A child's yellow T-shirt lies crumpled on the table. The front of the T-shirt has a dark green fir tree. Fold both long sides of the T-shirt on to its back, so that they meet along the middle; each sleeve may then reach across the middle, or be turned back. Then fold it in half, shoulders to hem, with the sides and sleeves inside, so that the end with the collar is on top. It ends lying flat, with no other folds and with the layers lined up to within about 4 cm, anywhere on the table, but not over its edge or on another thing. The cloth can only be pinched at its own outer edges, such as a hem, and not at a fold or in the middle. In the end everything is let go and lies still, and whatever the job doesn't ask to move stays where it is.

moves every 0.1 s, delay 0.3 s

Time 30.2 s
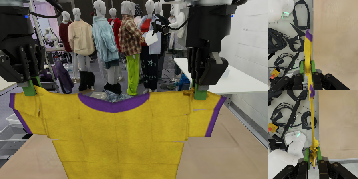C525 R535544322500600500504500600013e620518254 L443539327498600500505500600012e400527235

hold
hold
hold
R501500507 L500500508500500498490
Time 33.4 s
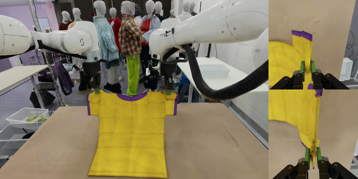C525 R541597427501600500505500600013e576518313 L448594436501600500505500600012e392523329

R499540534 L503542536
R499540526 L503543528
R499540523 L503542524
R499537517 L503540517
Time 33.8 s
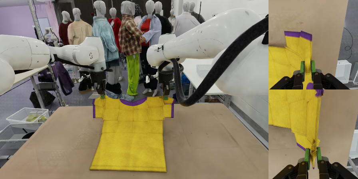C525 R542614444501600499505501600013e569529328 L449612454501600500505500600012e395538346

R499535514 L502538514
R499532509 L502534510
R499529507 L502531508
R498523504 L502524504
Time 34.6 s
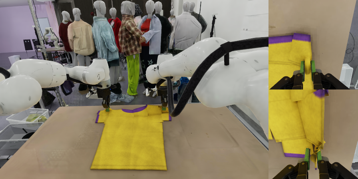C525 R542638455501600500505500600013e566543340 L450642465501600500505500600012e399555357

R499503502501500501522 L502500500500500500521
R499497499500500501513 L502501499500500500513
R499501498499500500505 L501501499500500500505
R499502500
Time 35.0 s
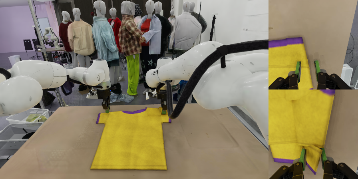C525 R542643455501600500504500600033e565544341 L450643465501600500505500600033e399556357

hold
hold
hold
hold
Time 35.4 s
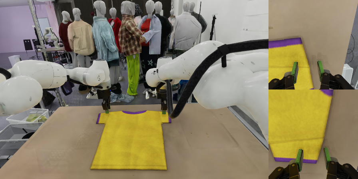C525 R542643454501600499504501600042e565544341 L450643465501600500505500600042e399556357

hold
hold
hold
R501489497500508500500 L500489496500507500500
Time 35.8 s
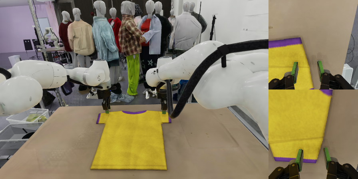C525 R542643455501600499505501600042e566543341 L450643465501600500505500600042e399555357

R503478494500515500500 L500478493500515500500
R509466483500524500500 L501468479500525500500
R513464474500531501500 L501469467500532500500
R522476461501535501500 L502483449500535500500
R527487452501536500500 L502493440500536500500
R532498445501536500500 L502501434500536500500
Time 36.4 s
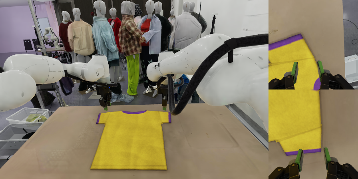C525 R545633451501600499533501595042e567538336 L451634460501600500533500595042e397548353

R531499444501537500500 L503500436501536500500
R533499443501537500500 L502501436500537500500
R533499443500536500500 L503503436500537499500
R530499446501533500500 L503512443500534499500
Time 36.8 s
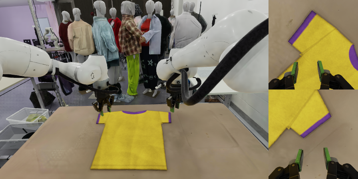C525 R556627432500600499577501563042e573523320 L452630435500600500577500564042e392530338

R528499451501531500500 L502519450501532499500
R520500463501523500500 L503521466500525500500
R514501473500516500500 L501517478500517499500
R506501488500508500500 L501506493500508500500
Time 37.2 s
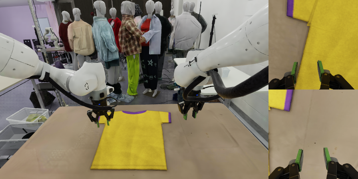C525 R569627412500600499598501521042e584513304 L453632413500600500598501522042e391519322

R501501495 L501501498
L501497501
hold
hold
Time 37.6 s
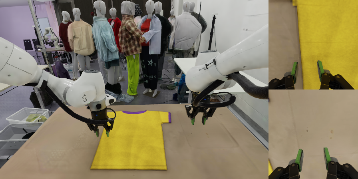C525 R575626401500600499600500495042e593510294 L454639402500600500600500496042e392516318

hold
hold
hold
hold
hold
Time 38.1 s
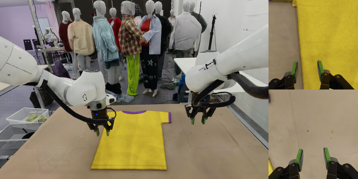C525 R575626401500600499600500495042e593510294 L454639402500600500600500495042e392516317

L493507501
L486514502
L488520502
L497521501
L502512500500500500460
L502505500500500500460
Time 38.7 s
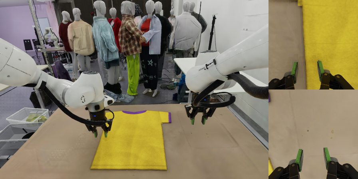C525 R575626401500600500600500495042e594510294 L450642402499600500600501495042e392517318

L500505499500500499461
L496506499500499500470
L494507498499500500477
L498508497499500500486
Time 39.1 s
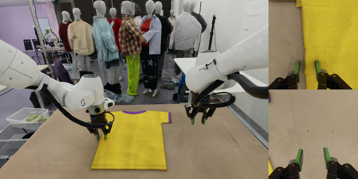C525 R575626401499600500600500495042e594510294 L451645403500600500600500495027e391518321

L498507497499500500486
L498507497499500500486
L498507497
L498507497
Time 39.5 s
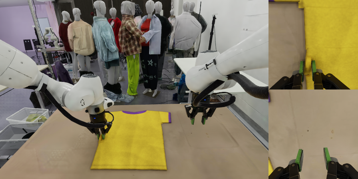C525 R575626401499600500600501495042e594510294 L451645403500600501600500495014e391518320

L498507497
L498507497
L498507497
L498507497
L500495497
L502483497
L508464498
L514451499500500500488
L526455497500500500488
L534464498499500500488
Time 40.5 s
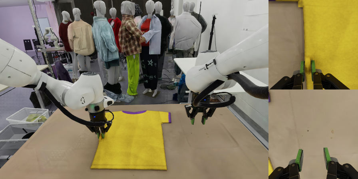C525 R575626401499600500600501495042e594510294 L451640403500600500600500495012e392517318

L543478498499499502490
L545483499500499505490
L548496499500500509490
L549505499500500511490
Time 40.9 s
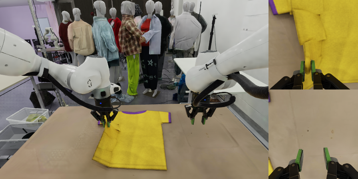C525 R575626401499600500600501495042e594510294 L463623402499600500600501495012e396515313

L539518502501499516490
L529524502501500520490
L515526502501500522490
L508528503501499522490
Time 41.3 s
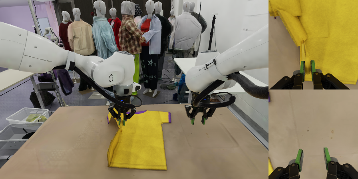C525 R575626401499600500600501495042e594510294 L482622400486599500599514495012e402523327

L502525503501499517490
L505524501500500511490
L504515501499500504524
L501507501499500500524
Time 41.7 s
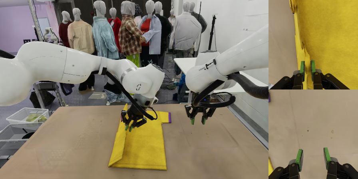C525 R575626401499600500600501495042e594510294 L487632401456590502589545496012e418538338

L502503500500500499523
L500500499500500500515
L501499498500500500507
hold
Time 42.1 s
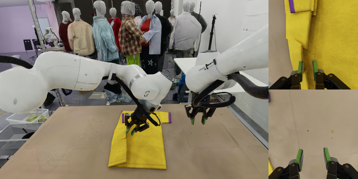C525 R575626401499600500600501495042e594510294 L488637401450586502586550496024e425544340

hold
hold
R489501500 L496489499500500495500
R477502499 L492477499500500491500
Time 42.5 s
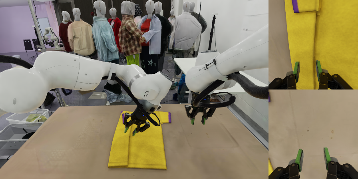C525 R575626401499600500600501495042e593510294 L488636401450586502586550496035e424543340

R459504498 L474465498499500483500
R450505499 L461465496499501478500
R442506499 L443480494499500476500
R441506499 L435491492499500477500
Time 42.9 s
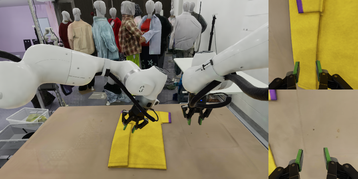C525 R568627400499600500600501496042e592510295 L486630401458591502591542496035e418536335

R448515500 L437498490498501477500
R455522500 L438495491499501476500
R471525501 L438493491499500477500
R481520501 L438494492500500477500
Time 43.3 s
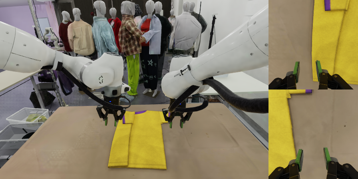C525 R545630399499600500600501496042e584512299 L463621400490599500599510495035e399516313

R494508502 L443496493499501478500
R498502501 L446496494499501479500
L461496495499502485500
L473496497500501489500
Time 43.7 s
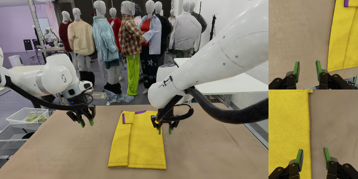C525 R534638398499600499600501495042e576514304 L439619397519598499598481496035e398510290

L492498498500501495500
L498500498
L502501498
L502501499
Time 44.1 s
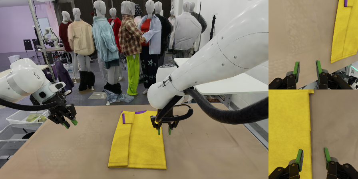C525 R533638399499600500600501495042e576514304 L421617396542591498591458496035e395510287

hold
hold
hold
hold
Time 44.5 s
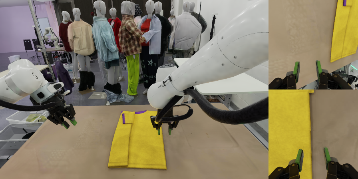C525 R533638398499600500600501495042e576514304 L420617395543590498590457495035e395510286

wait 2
R495506501
R491513502
R492519502
R497519501
R500509501501499500460
R500502500500499500460
R500500500500500500460
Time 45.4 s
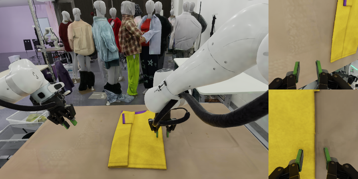C525 R531644399500600499600500495042e572516306 L421617395543590498590457495035e395510287

R501500500500500500469
R501501500500500500478
R500502499500500500487
R500502500500500500489
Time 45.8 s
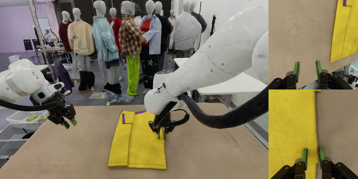C525 R531645399500600499600500496018e571517307 L421617395543590498590457495035e395510287

R501502500500500500489
R501501500500500500489
hold
R499489500
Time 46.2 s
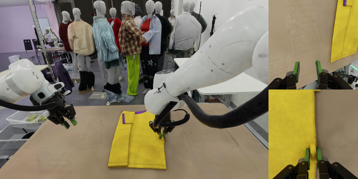C525 R531645399500600499600500496012e572516307 L421617395543590498590457495035e395510287

R497477500
R491459500
R486450499
R474455500
R467463501
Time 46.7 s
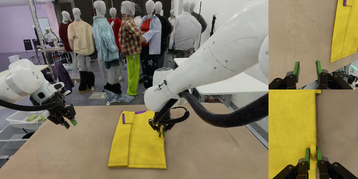C525 R530639399500600500600500496012e573516305 L421617395543590498590457495035e395510287

R458475502500500496490
R456481503500500494490
R452494504499500490490
R453503505499501488490
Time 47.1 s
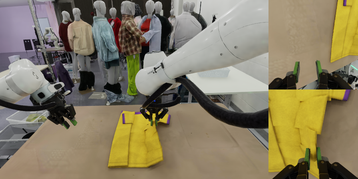C525 R520624399499600500600501496012e575514302 L421617395543590498590457495035e395510287

R462515505499501483490
R472520504499500480490
R487524503499500478490
R493525504500501478490
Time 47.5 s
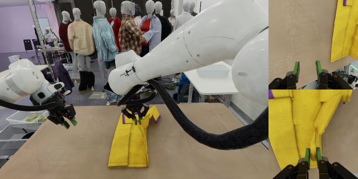C525 R499622400515599499599485496012e559522309 L421617395543590498590457495035e395510287

R498520502500501483490
R497520502499500489490
R499510502499500496524
R499502501500501499524
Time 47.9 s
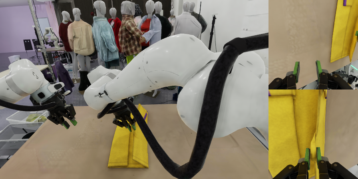C525 R494632400544590498590456496012e543537316 L421617395543590498590457495035e395510287

R499498500500501501524
R501498500500500500515
R500498500500500500507
R500497500
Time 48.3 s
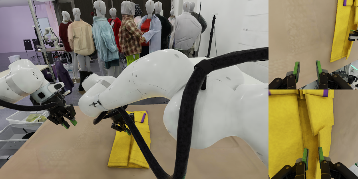C525 R493636400550586498586450496024e537544319 L421617395543590498590457495035e395510287

R500497500
hold
hold
hold
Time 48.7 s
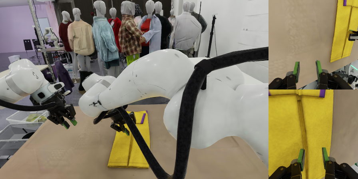C525 R493636400550587497586450496036e538544319 L421617395543590498590457495035e395510287

hold
hold
hold
hold
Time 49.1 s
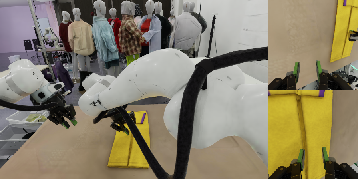C525 R493635400550587497586450496036e538544319 L421617395543590498590457495035e395510287

R502492507503505503500 L509501510497495501500
R504483513506510507500 L518503519495491502500
R508476528508517513500 L532506535494486504500
R512477537510523515500 L539508543493481505500
R515489550510526517500 L545508549492479506500
R515499554509526517500 L546508550491478505500
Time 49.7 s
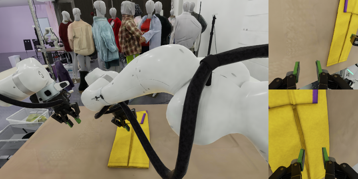C525 R494631405544590498588456483036e540542319 L426618401541591498591459506035e394510293

R515503557507527518500 L544508551491477505500
R515502558505527517500 L545508551492477506500
R513502557503528518500 L546507551493478506500
R513504557502529518500 L546507550493478506500
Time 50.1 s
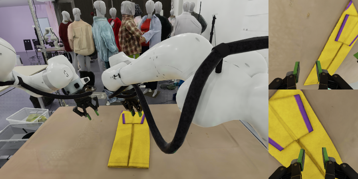C525 R500626423524597499584479449036e547539324 L442621417536593498588467535035e391514312

R512515550500527517500 L544510550493477506500
R509523542498525516500 L544511550493476506500
R502524528498518512500 L541519546494477506500
R501518519499512509500 L536525542494479506500
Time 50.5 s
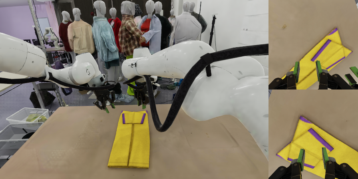C525 R508628449495600500552503415036e554547338 L463625440529596499569480570035e395529337

R498506506499506504500 L526524530496484504500
R499500502 L518518521498489503500
R499498500 L507506509499495501500
L502499502
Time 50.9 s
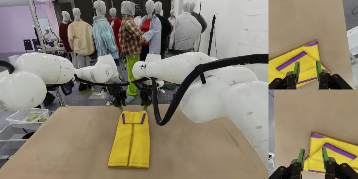C525 R510637460480598501530507405036e559556346 L479634457522598498544492589035e409551352

L500498500
L502499499
L503500498
L503500499
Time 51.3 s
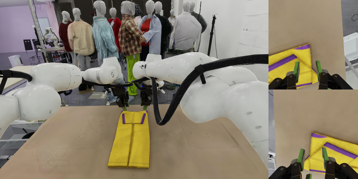C525 R510637460480598501529507405036e559556346 L481637462520598498537494593035e414561356

hold
hold
hold
R497510497501499501500 L498508501501500500500
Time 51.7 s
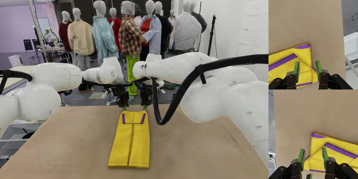C525 R510637460479598501529507405036e559556346 L482637461521598498538494592035e414561356

R494519495 L496517501
R495524495 L497521500
R498518498 L499517499
R500509500500500501465 L500510499500501501465
R501507500500500500465 L500509499500501501465
R500507499500500500467 L499509499500500501468
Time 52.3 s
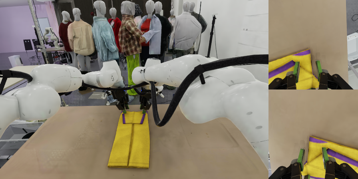C525 R508643459479598501530508405036e558556345 L481642462521598499537493592035e413561356

R501507499499500500476 L499509499500500501476
R500507496499500500485 L500509497500500501484
R501507496499499500486 L499509496499500501488
R501507496499499499487 L499508496499500501488
